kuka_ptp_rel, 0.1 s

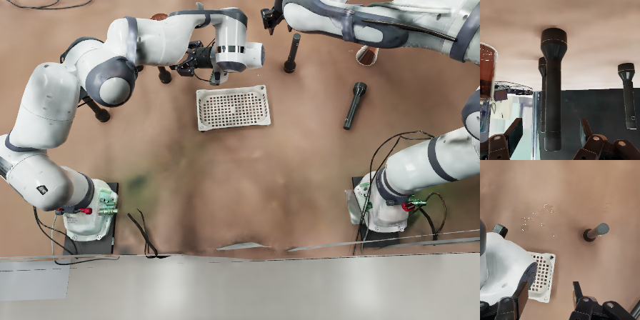R joints 15 -8 26 -116 -1 119 30, 422 -150 372, 17 6 -98, 21 -98 -2, 54. L joints -41 53 -22 -77 62 66 33, 486 216 157, 23 91 -34, -97 25 1, 69. Camera -232 -19 1112, 31 0 -95, -3 -100 -1

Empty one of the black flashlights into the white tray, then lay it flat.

R: PTP_REL {A1 0.33, A2 -0.20, A3 0.57, A4 -0.43, A5 -0.56, A6 0.88, A7 0.62}
L: PTP_REL {A1 0.82, A2 -0.62, A3 0.43, A4 -1.86, A5 0.05, A6 1.39, A7 -0.51}
L: GRIP(68.4)
